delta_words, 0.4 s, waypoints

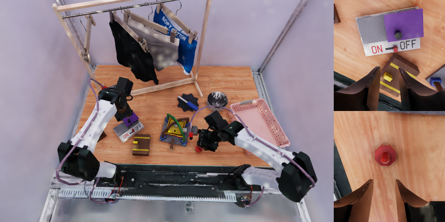R 187 881 323, -45 89 9, 17 -1 98, 30. L -215 783 436, -22 91 36, 85 0 52, 26. Camera 956, -1 86 51, 100 1 0

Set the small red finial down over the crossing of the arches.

R up 1 tipnear 1 cw 1 tipright 2 L right 0 open 1
